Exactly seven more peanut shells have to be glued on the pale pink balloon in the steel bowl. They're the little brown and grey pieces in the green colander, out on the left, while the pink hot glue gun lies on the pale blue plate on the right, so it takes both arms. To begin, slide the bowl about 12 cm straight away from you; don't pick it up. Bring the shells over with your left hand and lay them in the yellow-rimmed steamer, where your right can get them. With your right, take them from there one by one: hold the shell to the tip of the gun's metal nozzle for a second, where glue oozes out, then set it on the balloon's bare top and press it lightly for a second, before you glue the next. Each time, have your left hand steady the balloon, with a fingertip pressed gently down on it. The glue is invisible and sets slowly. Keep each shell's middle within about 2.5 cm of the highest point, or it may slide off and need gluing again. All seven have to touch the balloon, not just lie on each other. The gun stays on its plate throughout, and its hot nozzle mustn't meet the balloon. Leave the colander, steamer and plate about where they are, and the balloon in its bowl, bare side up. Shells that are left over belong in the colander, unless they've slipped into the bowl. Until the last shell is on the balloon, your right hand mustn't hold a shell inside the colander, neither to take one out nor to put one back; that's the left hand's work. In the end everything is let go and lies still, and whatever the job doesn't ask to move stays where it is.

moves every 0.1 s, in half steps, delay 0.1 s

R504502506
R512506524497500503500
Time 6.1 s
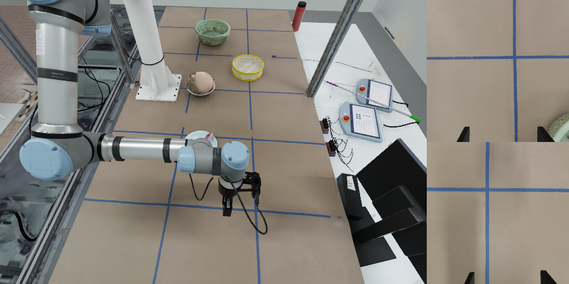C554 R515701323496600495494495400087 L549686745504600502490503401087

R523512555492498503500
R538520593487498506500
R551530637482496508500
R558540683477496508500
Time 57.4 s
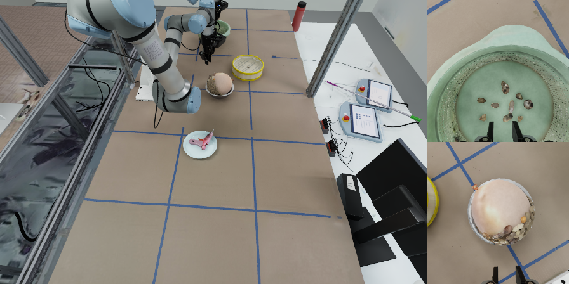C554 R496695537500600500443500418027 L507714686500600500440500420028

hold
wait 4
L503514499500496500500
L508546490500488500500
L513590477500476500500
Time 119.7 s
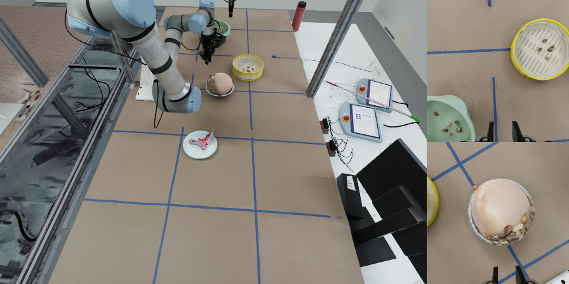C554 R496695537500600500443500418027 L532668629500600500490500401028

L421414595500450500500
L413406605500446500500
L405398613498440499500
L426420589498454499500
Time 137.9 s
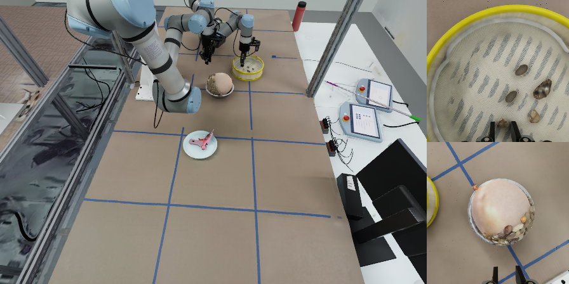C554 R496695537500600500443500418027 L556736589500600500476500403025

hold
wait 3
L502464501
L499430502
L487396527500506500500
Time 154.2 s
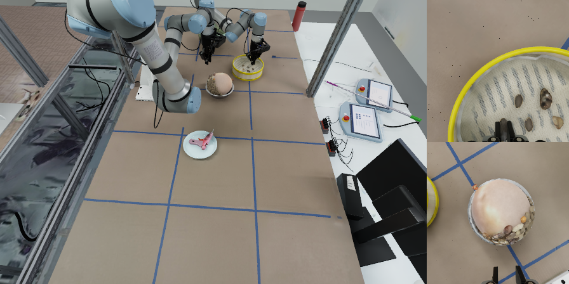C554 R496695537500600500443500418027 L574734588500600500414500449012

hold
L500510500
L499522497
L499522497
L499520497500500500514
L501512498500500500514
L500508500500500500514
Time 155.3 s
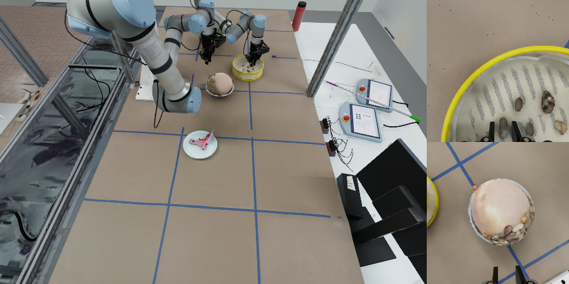C554 R496695537500600500443500418027 L574736588500600500414500449026

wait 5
L490478513500494500500
L479454526500490500500
L457430554500478500500
L440412579500468500500
L425402597500460500500
L414398608500456500500
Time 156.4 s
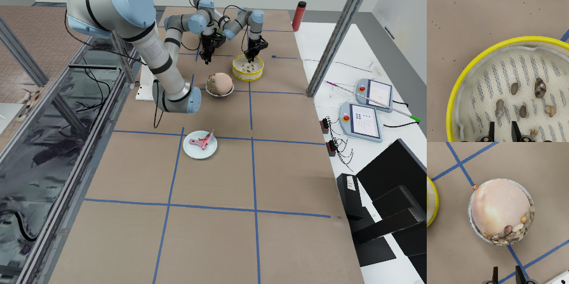C554 R496695537500600500443500418027 L570730593500600500418500443026

L407396614500452500500
L428418589500464500500
L427418591500462500500
L426416593500462500500
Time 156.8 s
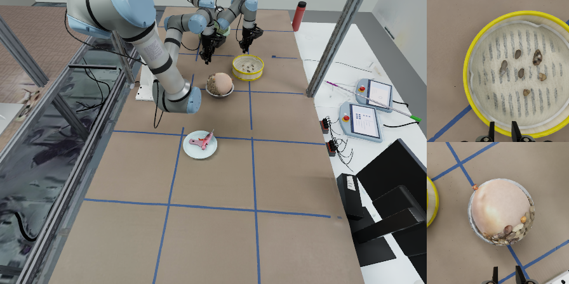C554 R496695537500600500443500418027 L560718605500600500429500429026

L419410601500458500500
L411402609500456500500
L407398614500454500500
L404396617500452500500
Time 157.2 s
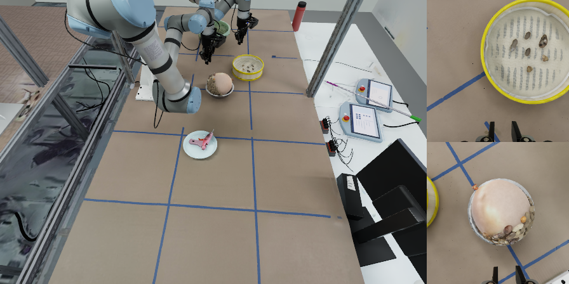C554 R496695537500600500443500418027 L550708616500600500442500419026

L426420589500464500500
L425418591500462500500
L424416592500462500500
L417408600500458500500
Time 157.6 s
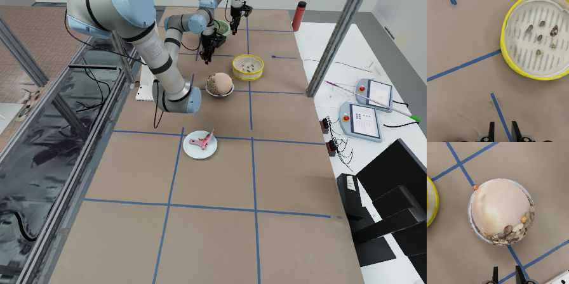C554 R496695537500600500443500418027 L540697628500600500456500410026

L409402608500456500500
L405398613500454500500
L404396615500452500500
L402396616500452500500
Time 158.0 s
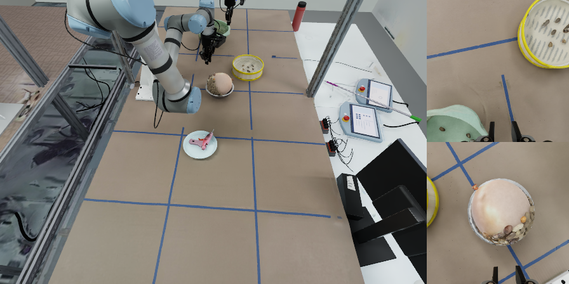C554 R496695537500600500443500418027 L530686640500600500473500404026

L426420589500462500500
L425420586500462500500
L424418588500462500500
L440436569500470500500
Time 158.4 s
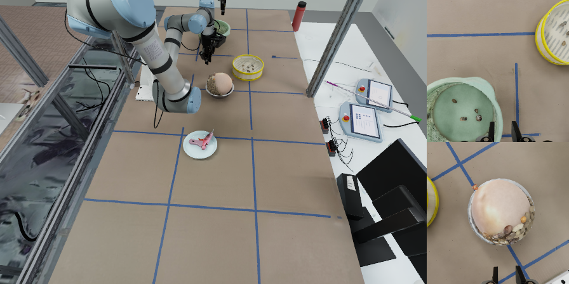C554 R496695537500600500443500418027 L520675652500600500490500400026

L456454551500478500500
L473472530500488500500
L487486516500494500500
L494492509
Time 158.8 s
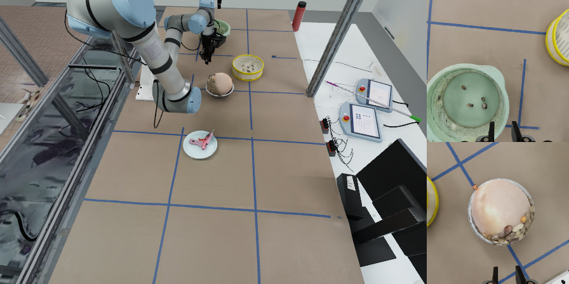C554 R496695537500600500443500418027 L514669659500600500500500400026

L496496505
L499498504
hold
hold
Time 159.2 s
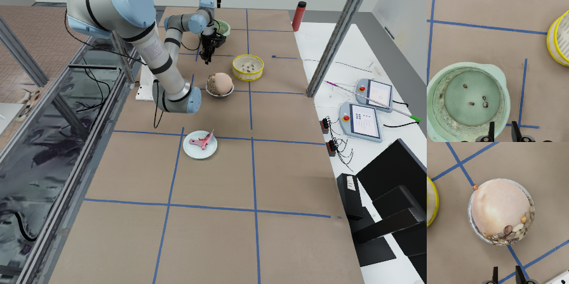C554 R496695537500600500443500418027 L514668660500600500501500400026

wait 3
L503506499
L507524499
L511552500
L514588503502500501500
L514622508
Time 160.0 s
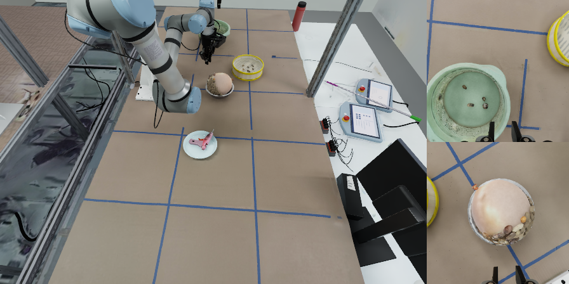C554 R496695537500600500443500418027 L515672660500600500501500400026

L510654513504500500500
L501680518
L490700524
L474712533
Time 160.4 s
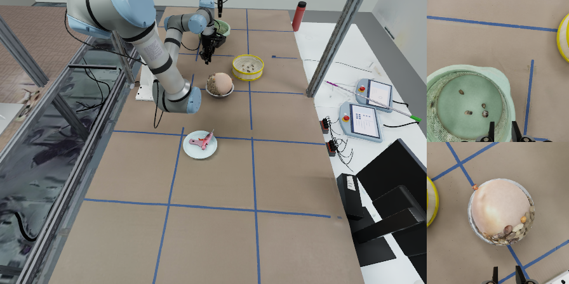C554 R496695537500600500443500418027 L516688661500600501501501400026

L459714542
L446708549
L435692556498500499500
L429672558
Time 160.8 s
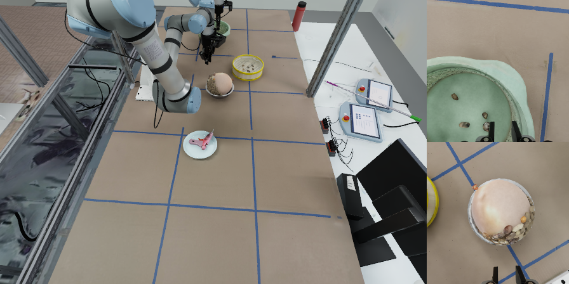C554 R496695537500600500443500418027 L512713665500600502501502400026

L429646558496500500500
L438616553
L451584541
L467554528
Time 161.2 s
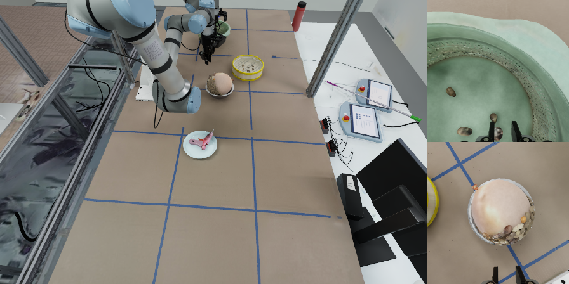C554 R496695537500600500443500418027 L505731671500600501501501400026

L480530518
L487516510
L493508506
L497504503
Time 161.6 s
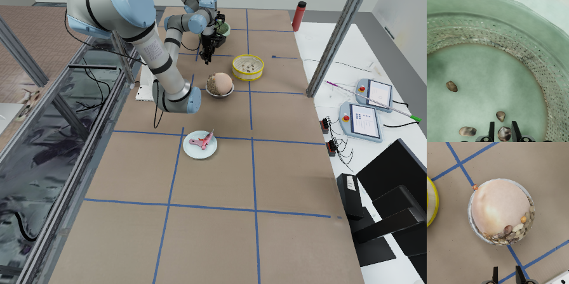C554 R496695537500600500443500418027 L502736674500600500501500400026

L497502503
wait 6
L504506500
L509510499
L509512499
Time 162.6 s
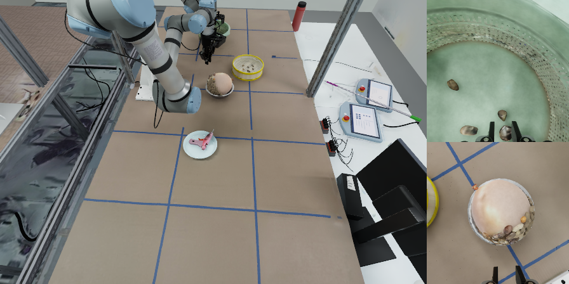C554 R496695537500600500443500418027 L501736675500600500501500400026

L512514498
L512514498
L512514498
L512512498
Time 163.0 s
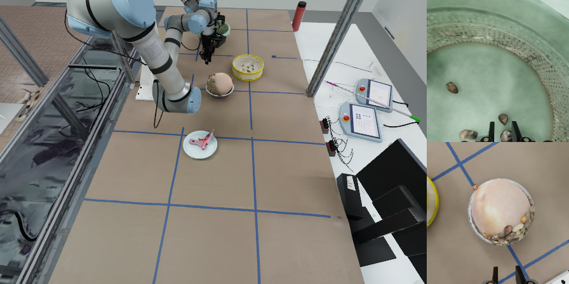C554 R496695537500600500443500418027 L502738675500600500501500400026

L510512497
L507512499
L505510498
L503510497
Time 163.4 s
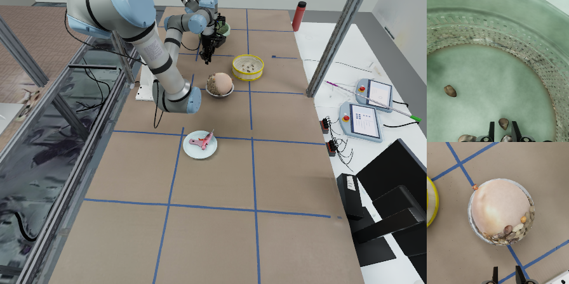C554 R496695537500600500443500418027 L503740675500600500501500400026

L503510497
L501510496
L501508498
L501508498
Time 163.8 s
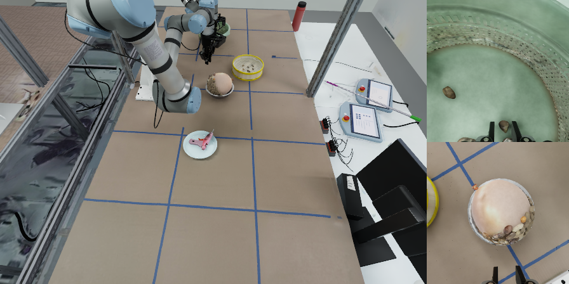C554 R496695537500600500443500418027 L503741675500600500501500400026

L501508498
L501508496
L501508496
L501506496
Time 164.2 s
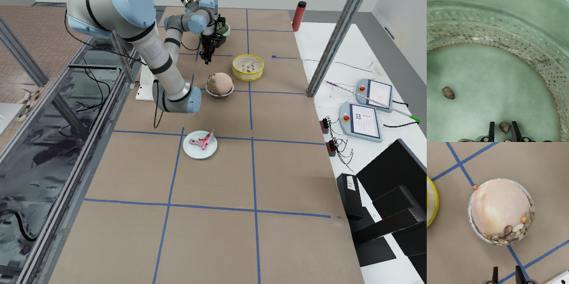C554 R496695537500600500443500418027 L503742675500600500501500400026

L501506496
L501508496
L501506496
L501506498
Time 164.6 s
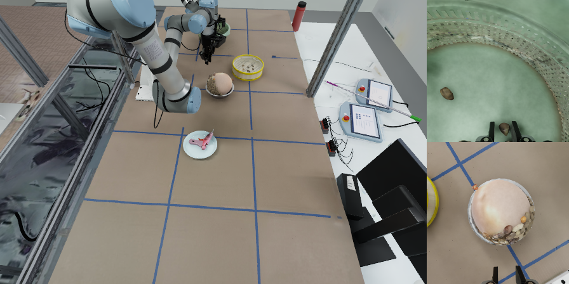C554 R496695537500600500443500418027 L503742675500600500501500400026

L501506498
L501506498
L501504496
L501502496
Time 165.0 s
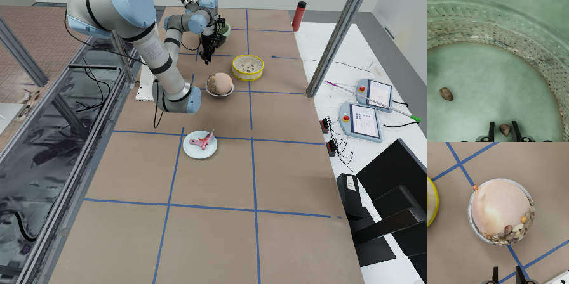C554 R496695537500600500443500418027 L503743675500600500501500400026

L501502496
hold
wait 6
L500498500500498500474
L500498500500498500474
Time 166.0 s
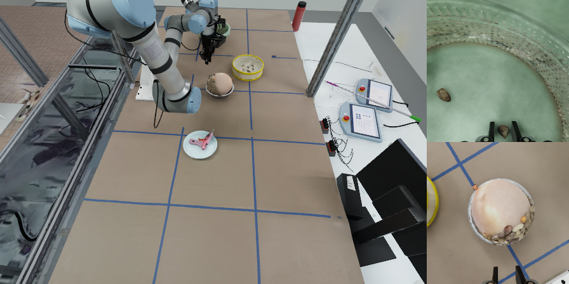C554 R496695537500600500443500418027 L503744674500600500501500400026

L500498500500500500474
L500500500
L499494502500500500487
L500494504500500500488
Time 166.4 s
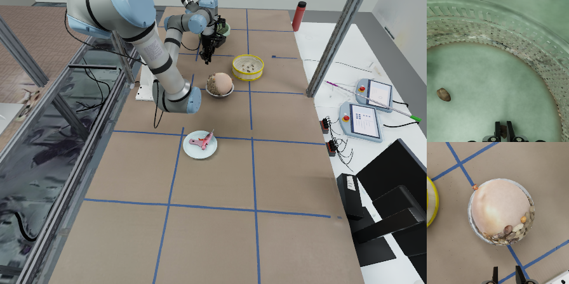C554 R496695537500600500443500418027 L503743674500600500501500400012

L500494504500500500488
L500496504
L500496504
L499498502
hold
L499464502
L500432500
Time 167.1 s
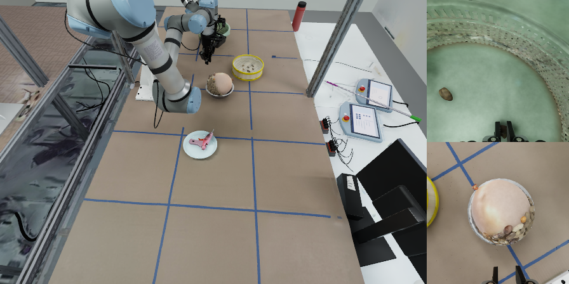C554 R496695537500600500443500418027 L503743675500600500501500400012

L503386497
L505352493
L523344468500514500490
L541344445500528500490
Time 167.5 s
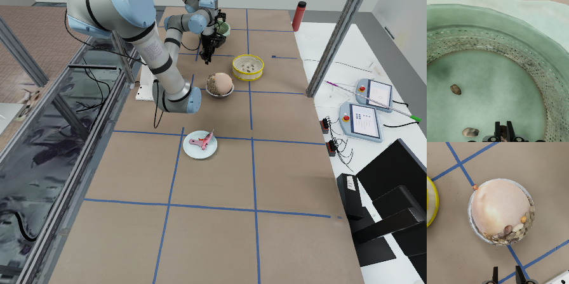C554 R496695537500600500443500418027 L504729674500600500501500400012

L561356417500544500490
L578368396500554500490
L565402414500544500490
L570408405500548500490
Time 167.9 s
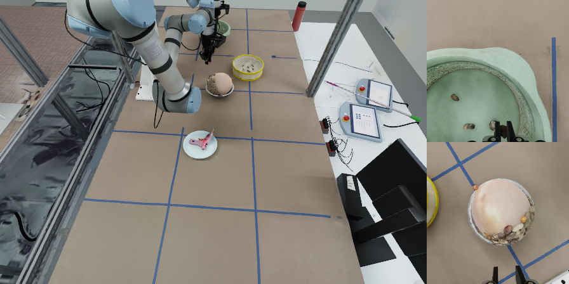C554 R496695537500600500443500418027 L511712665500600500483500401012

L574408401500550500490
L584402387500556500490
L592394377500562500490
L573416404500548500490
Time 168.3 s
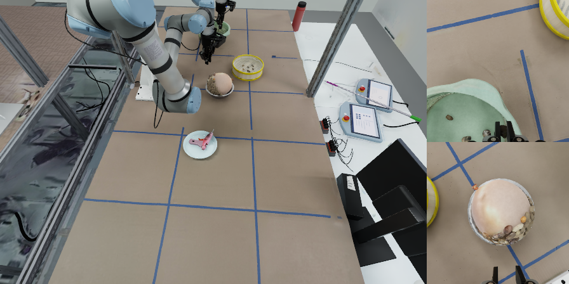C554 R496695537500600500443500418027 L519703654500600500466500406012

L574414402498550499490
L577410399498550499490
L584402387498556499490
L591394379500560500490
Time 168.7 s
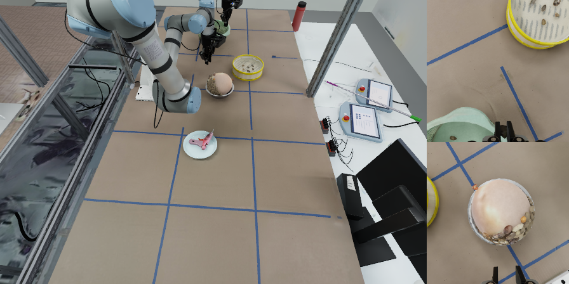C554 R496695537500600500443500418027 L528692642500600500446500416012

L572418406500548500490
L550442434500534500490
L528466462500518500490
L514484480500510500490
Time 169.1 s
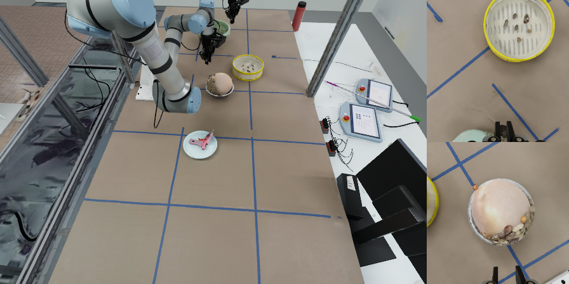C554 R496695537500600500443500418027 L537681630500600500429500429012

L508492490
L504498495
hold
hold
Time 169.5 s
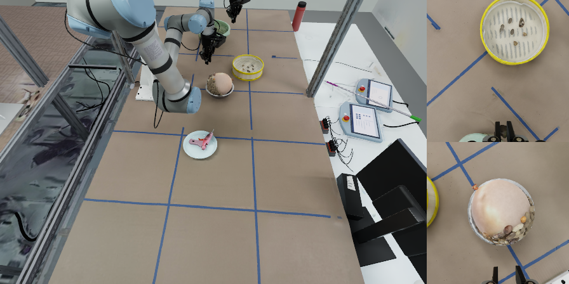C554 R496695537500600500443500418027 L539680628500600500427500431012

L499504502
L497504503
L497504503
L497502503
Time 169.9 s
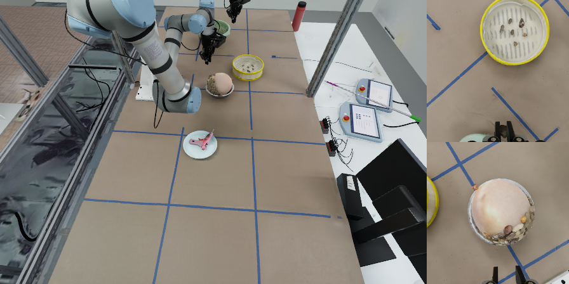C554 R496695537500600500443500418027 L539680629500600500428500431012

hold
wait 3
L507508492
L526530478500504500490
L555564455500508500490
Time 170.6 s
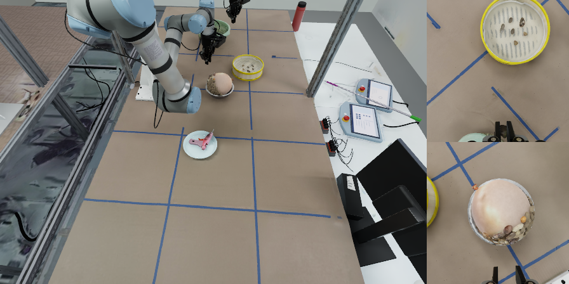C554 R496695537500600500443500418027 L538681629500600500428500431012

L582604429502512501490
L605642404502516501490
L617674381502520501490
L618696366500522500490
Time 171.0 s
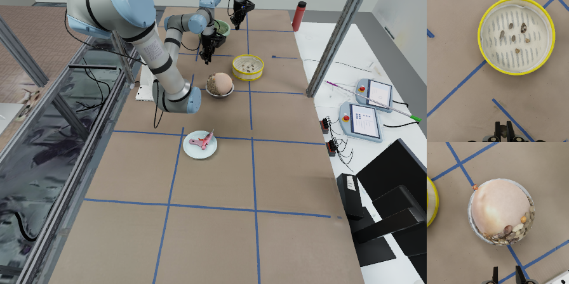C554 R496695537500600500443500418027 L549694620500600500424500435012

L590656394500516500490
L579660389500518500490
L567658391500516500490
L559658390500516500490
